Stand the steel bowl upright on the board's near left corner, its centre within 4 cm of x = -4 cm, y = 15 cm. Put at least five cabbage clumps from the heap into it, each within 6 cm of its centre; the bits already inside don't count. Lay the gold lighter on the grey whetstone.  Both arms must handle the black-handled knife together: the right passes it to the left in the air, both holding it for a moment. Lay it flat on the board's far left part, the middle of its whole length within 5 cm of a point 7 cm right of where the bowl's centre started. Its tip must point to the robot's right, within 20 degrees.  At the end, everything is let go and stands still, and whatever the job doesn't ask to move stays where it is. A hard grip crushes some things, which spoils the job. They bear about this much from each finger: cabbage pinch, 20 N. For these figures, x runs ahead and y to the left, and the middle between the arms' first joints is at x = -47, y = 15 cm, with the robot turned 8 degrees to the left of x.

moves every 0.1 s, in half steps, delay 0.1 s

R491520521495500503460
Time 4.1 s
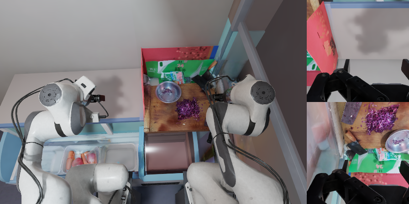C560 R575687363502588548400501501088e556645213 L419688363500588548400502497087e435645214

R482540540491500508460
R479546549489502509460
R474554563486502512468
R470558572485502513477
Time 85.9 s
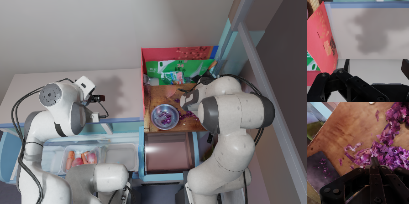C560 R562778389499600498433501574000e558626313 L419688363500588548400502497087e435645214

R501524513
R500522512
R500522512
R500520509
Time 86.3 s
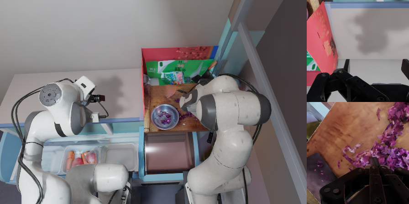C560 R562782389499600498433501574000e557628316 L419688363500588548400502497087e435645214

R500514509
R500508509
R500504509
R499502510
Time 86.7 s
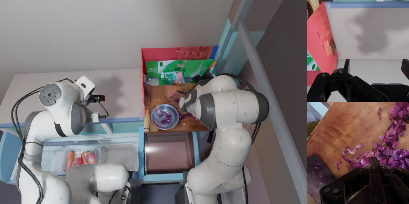C560 R562783390500600498433501574000e557629318 L419688363500588548400502497087e435645214

R499502507
hold
hold
hold
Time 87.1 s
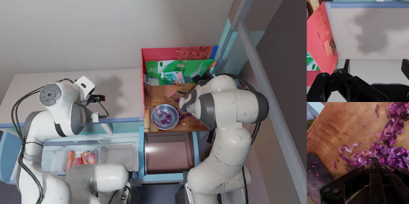C560 R562784391500600500433500574000e557630318 L419688363500588548400502497087e435645214

hold
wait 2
R492498502498496501500
R485500506498492501500
R479500512498490501500
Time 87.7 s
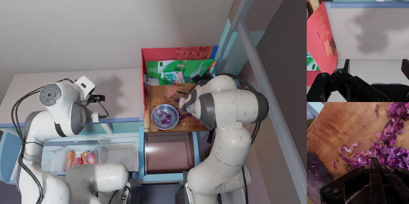C560 R562784391500600501432499574000e557630318 L419688363500588548400502497087e435645214

R475500517499490498500
R475500521499488498500
R475502521499488498500
R473502522497486499500
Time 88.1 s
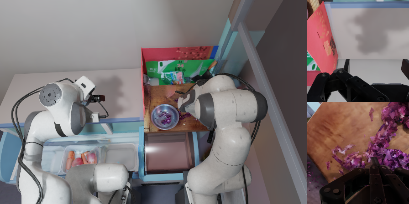C560 R559784393499600501429498571000e556630319 L419688363500588548400502497087e435645214

R473502522496486498500
R473504522496486498500
R472504520496486498500
R474504519495486496500
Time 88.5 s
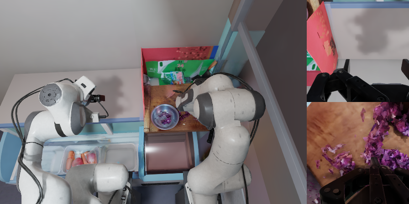C560 R555784395498600502425497566000e556631320 L419688363500588548400502497087e435645214

R471506519495486496500
R471506519495486496500
R471508519495486496500
R470508520494486497500
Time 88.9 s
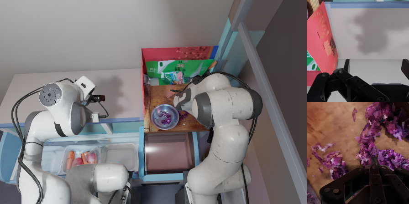C560 R551784398498600502422497562000e555632321 L419688363500588548400502497087e435645214

R468508521494484497500
R464510521495482496500
R464510518495480496500
R461508513495476496500
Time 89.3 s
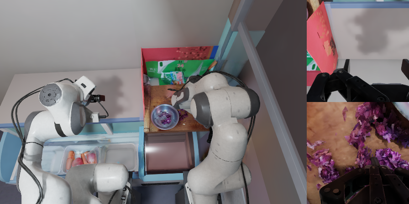C560 R547784401498600502418497557000e554633322 L419688363500588548400502497087e435645214

R458506508495472496500
R455506505495470496500
R454506501494470494500
R456506500494470494500
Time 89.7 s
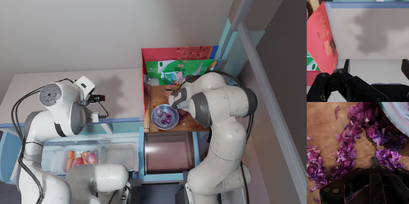C560 R542784402498600503411497546000e552634323 L419688363500588548400502497087e435645214

R455506498494470494500
R468506497495478496500
R480506498495486496500
R491482496494492494500
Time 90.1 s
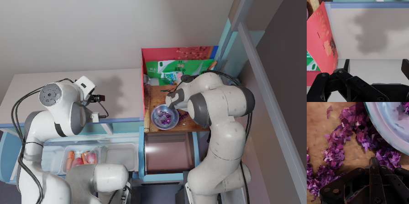C560 R536784403498600502407497536000e551634324 L419688363500588548400502497087e435645214

R496456498494494494500
R499432514495498496500
R502410531495502496500
R506418535497504495540
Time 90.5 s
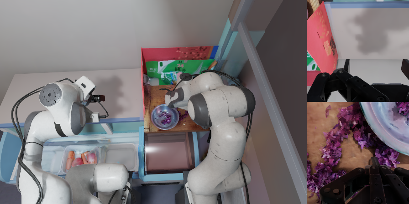C560 R535781404498600501406497534000e551633322 L419688363500588548400502497087e435645214

R509438532497506495540
R511462524495508496540
R512480516495508496534
R510486513495508496525
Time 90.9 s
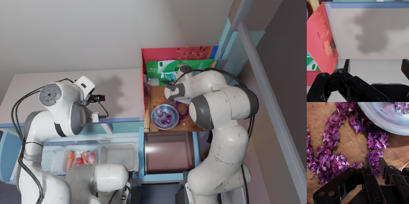C560 R535772409498600502406497535026e552631320 L419688363500588548400502497087e435645214

R508488514495508496515
R507490517495510496507
R506492515495510496500
R506496510495508496500
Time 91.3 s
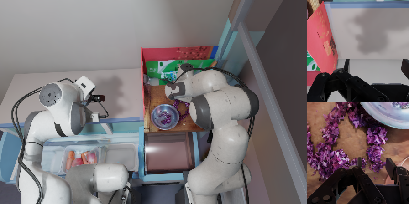C560 R536771411498600502407497536046e552631320 L419688363500588548400502497087e435645214

R506498506495506496500
R504498502495506496500
R505498501495506496500
R505498501495506496500
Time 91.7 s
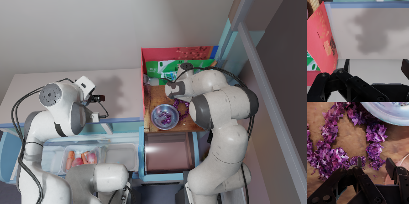C560 R536770412498600502407497537046e552631320 L419688363500588548400502497087e435645214

R504498502495504496500
hold
hold
hold
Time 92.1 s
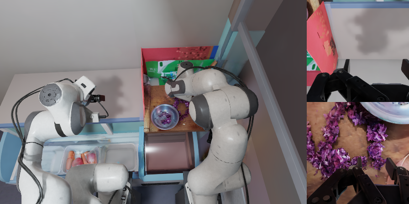C560 R536770412499600500408499539046e552632321 L419688363500588548400502497087e435645214

hold
hold
hold
hold
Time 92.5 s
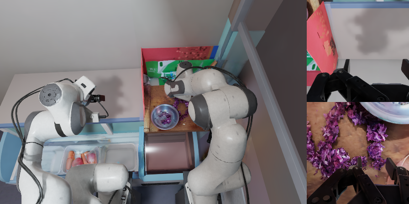C560 R536770412500600500408500539046e551632321 L419688363500588548400502497087e435645214

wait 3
R494518497500508500500
R488536495500516500500
R486550496500518500500
R488556500503516501500
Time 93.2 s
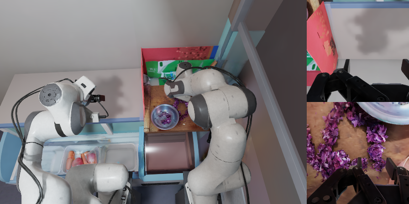C560 R536772412500600499410501543046e551633322 L419688363500588548400502497087e435645214

R489554504503512501500
R492538507504508502500
R496530509504506502500
R495524512505504501500
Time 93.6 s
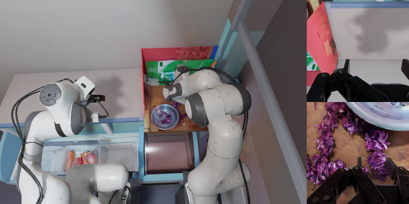C560 R535779410501600498412502547046e549636325 L419688363500588548400502497087e435645214

R495522512505502501500
R494518510
R496520509
R496520509
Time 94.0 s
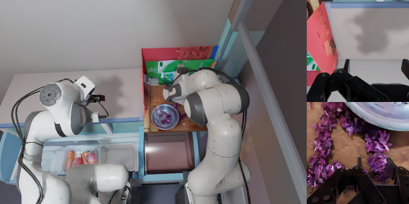C560 R535782411501600498412502548046e549637327 L419688363500588548400502497087e435645214

R496522509
R496518509
R496514509
R496508509
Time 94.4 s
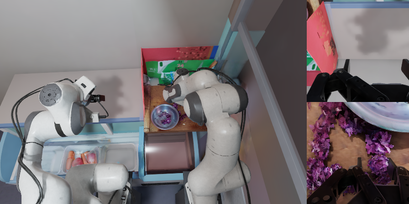C560 R535784411501600498412502547046e549638328 L419688363500588548400502497087e435645214

R496506509
R495504507
R498502504
hold
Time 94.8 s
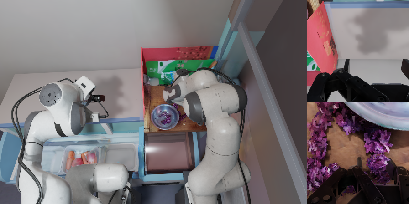C560 R534785412501600500412501548046e548639329 L419688363500588548400502497087e435645214

hold
hold
hold
hold
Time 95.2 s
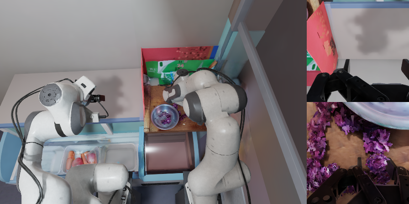C560 R534785412500600500412500548046e548639329 L419688363500588548400502497087e435645214

R499500498498500501482
R500500500500500500482
R500500500500500500486
R500500500500500500495
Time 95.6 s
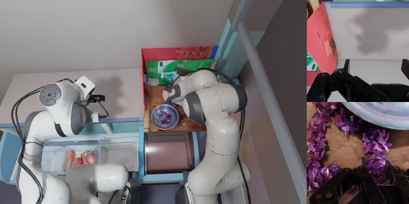C560 R534785412500600500413500549028e548639329 L419688363500588548400502497087e435645214

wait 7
R499470498500498500500
R499440498499496503500
R494404490
R490374478498494504500
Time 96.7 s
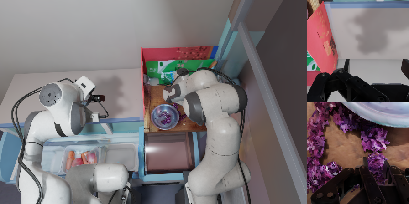C560 R534782413500600501413499549028e548637327 L419688363500588548400502497087e435645214

R473384453498492504500
R457406428498490504500
R449438411498488504500
R444466398495488503500
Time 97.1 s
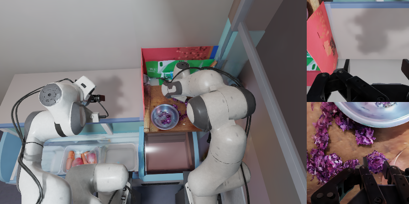C560 R529768411498600502411498546028e550631319 L419688363500588548400502497087e435645214

R445480396495490503500
R447486399497492502500
R446488402499494503500
R444490405502496503500
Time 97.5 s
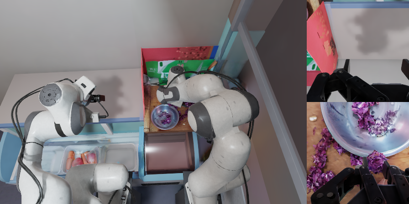C560 R520766399497600499409497541028e549627312 L419688363500588548400502497087e435645214

R446490409502496503500
R455508422
R468520435501498502500
R478530450
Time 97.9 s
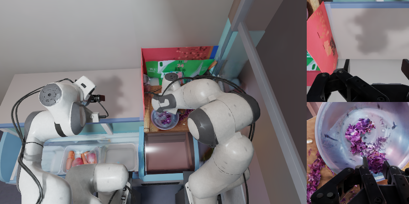C560 R511767388495600499407496538028e547625307 L419688363500588548400502497087e435645214

R489524465
R494526478
R497526486
R497528490
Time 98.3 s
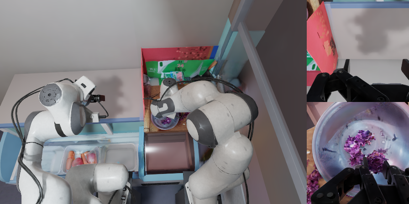C560 R509771384495600499407496537028e546625308 L419688363500588548400502497087e435645214

R498526492
R498524492
R496522493
R496522493
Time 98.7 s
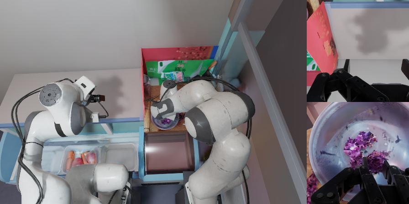C560 R509775383495600499407496537028e545627310 L419688363500588548400502497087e435645214

R496518493
R496512493
R496506493
R495502496
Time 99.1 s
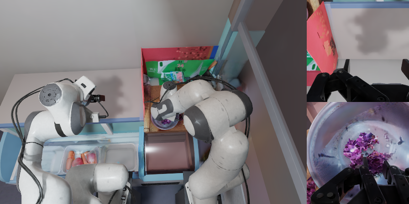C560 R510778383495600499407496537028e545628312 L419688363500588548400502497087e435645214

R495500496
R497500495
R500500496
R502500496
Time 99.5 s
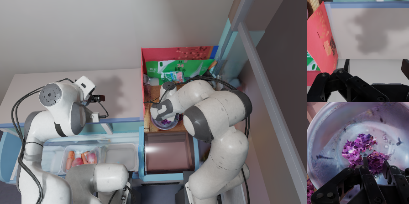C560 R508778383495600499408496538028e545628312 L419688363500588548400502497087e435645214

R503500498
R504498500
R504498500
R504498500
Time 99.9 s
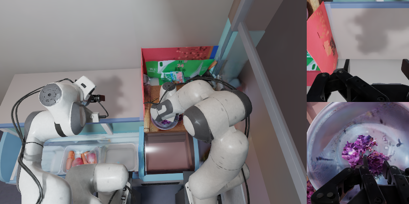C560 R508778383495600499408496538028e545628312 L419688363500588548400502497087e435645214

R504498500
hold
hold
hold
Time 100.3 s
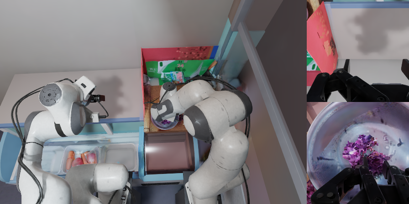C560 R509778383495600499408496538028e545628312 L419688363500588548400502497087e435645214

hold
hold
R500496500501498502511
R500496500501498502511
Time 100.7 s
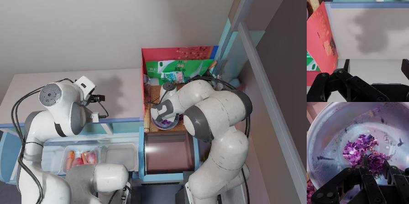C560 R509778383495600499408496538029e545628312 L419688363500588548400502497087e435645214

R500498500500498500508
hold
hold
hold
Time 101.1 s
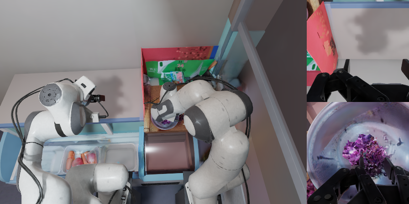C560 R509778383495600500408495538039e545628312 L419688363500588548400502497087e435645214

hold
hold
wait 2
R503468498
R506436499
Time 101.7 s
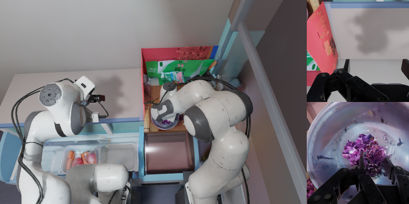C560 R509778383495600500407495537039e545627311 L419688363500588548400502497087e435645214

R525428520499500498509
R546432540501502497509
R557450551500502496506
R566478564
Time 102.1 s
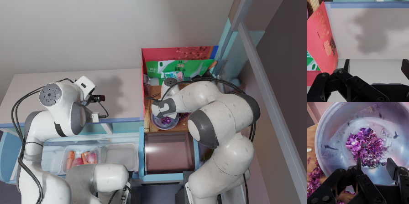C560 R512769385495600501407495537048e548625307 L419688363500588548400502497087e435645214

R562500568
R555514568497500495500
R545522562497500495500
R533526555497500495500
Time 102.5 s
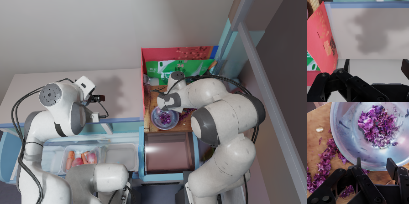C560 R522766393497600502407497537048e550624307 L419688363500588548400502497087e435645214

R525526548
R522522543
R519518537
R517516534
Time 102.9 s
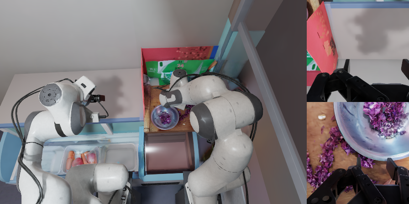C560 R526768398498600502407498537048e550626311 L419688363500588548400502497087e435645214

R515516531
R514516529
R514516529496500498500
R513516527
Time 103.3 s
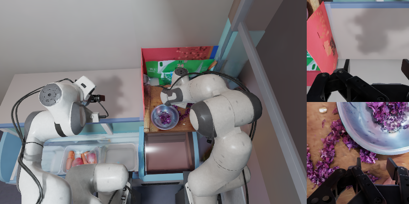C560 R528768401498600502407498537048e551627313 L419688363500588548400502497087e435645214

R508516523
R505514518
R502514515
R503512514
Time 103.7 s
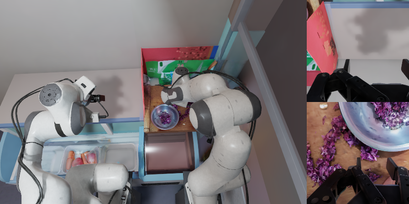C560 R529769402499600501407498537048e551628314 L419688363500588548400502497087e435645214

R502512512
R501510511
R501506506
hold
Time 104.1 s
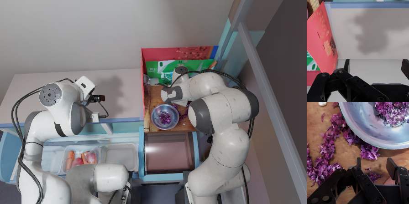C560 R529770404499600500407499537048e550629316 L419688363500588548400502497087e435645214

hold
R501496497
R500496496
R500496496
R500496496
R500496496
R500496496
R500496496
R500496496
R500520496
R500538496
R500552496
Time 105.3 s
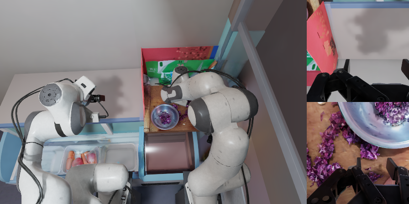C560 R529771404500600500407500537048e550630317 L419688363500588548400502497087e435645214

R498560501
R497560506
R496554509
R497546511
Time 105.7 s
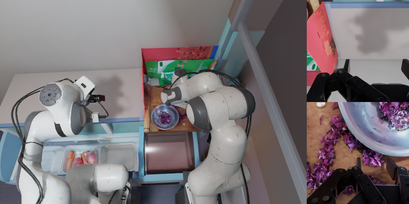C560 R530777402500600498407501537048e549631320 L419688363500588548400502497087e435645214

R495534512
R496532514
R495530515
R495532515
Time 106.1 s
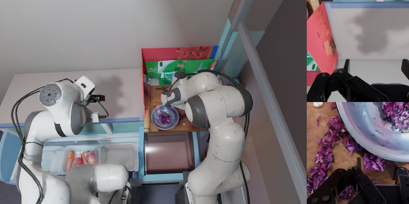C560 R530780402500600498407501537048e549633322 L419688363500588548400502497087e435645214

R495534515
R495530515
R495524515
R496520516
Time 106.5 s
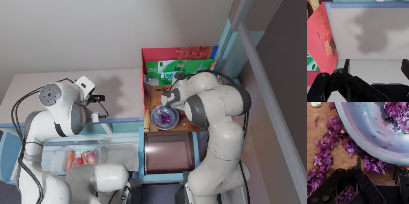C560 R530783402500600498407501537048e548634323 L419688363500588548400502497087e435645214

R496516516
R494514517
R496514516
R496514514
